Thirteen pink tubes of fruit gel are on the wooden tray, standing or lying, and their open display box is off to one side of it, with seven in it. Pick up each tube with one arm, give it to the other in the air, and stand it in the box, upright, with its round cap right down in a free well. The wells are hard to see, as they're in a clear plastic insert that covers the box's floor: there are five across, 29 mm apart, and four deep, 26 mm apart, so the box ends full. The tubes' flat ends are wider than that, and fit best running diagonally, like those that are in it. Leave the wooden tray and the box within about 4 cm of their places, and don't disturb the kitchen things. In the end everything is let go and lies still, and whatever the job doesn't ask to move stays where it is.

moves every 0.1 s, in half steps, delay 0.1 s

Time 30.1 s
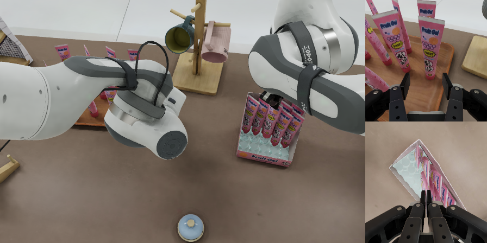C555 R559672380506600502573494568005e587582265 L470695409473552581595503529057e417587298

R499510489 L510506528505502494500
R499510489 L508508524505500494500
R499510489 L506510517
R499510489 L506506508
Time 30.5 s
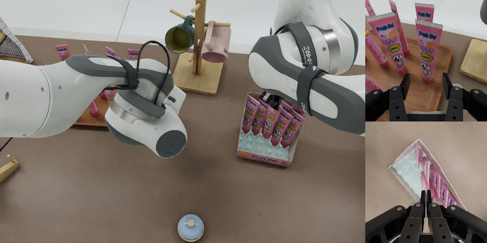C555 R559672380506600502573494568005e587582265 L470695412474550582596501529057e417587299

R499510489 L503502503
R499510489 L501496499
R499510489 L500494497
R499510489 L498494496
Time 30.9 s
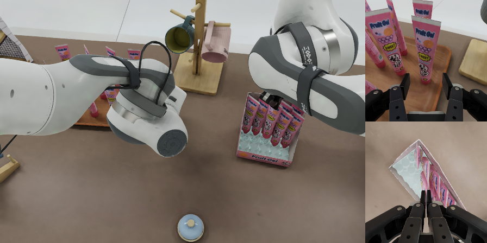C555 R559672380506600502573494568005e587582265 L471696413475550583596500529057e417588301

R499510489 L498494496
R499510489 L500494494
R499510489 L498494496
R499510489 L498494496
R499510489 L498496496
R501510487 L498496496
R501510487 L498496496
R501510487 L498496496
R501510487 L500496494
R501510487 L498498493
R501510487 L498500493
R501510487 L497502494
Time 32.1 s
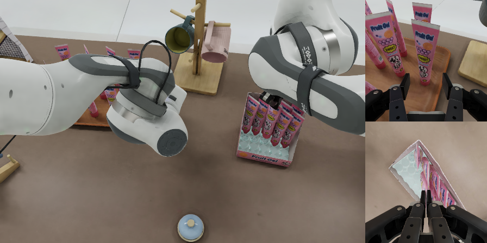C555 R559672380506600502573494568005e587582265 L471695414475550583596499529057e417588301

R501510487 L497502494
R501510487
R501510487
R501510487
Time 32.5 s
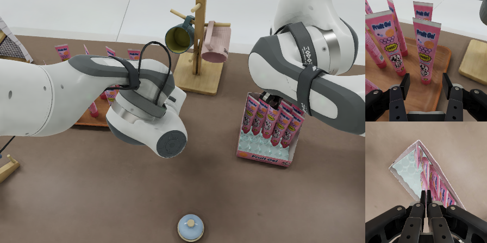C555 R559672380506600502573494568004e587582265 L471695413475550583596500529057e417588300

R501510487
R501510487
R501504487
R501498487
R501492487
R501488487
R501488487
R501488487
R501488487
R501488487
R501490487
R501490487
R499492489
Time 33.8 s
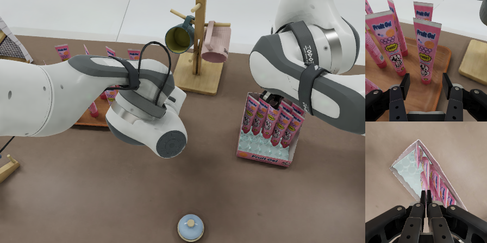C555 R559671379505600502574495567004e587582264 L471695413475550583596500529057e417588300

R500496492
R501500496
hold
hold
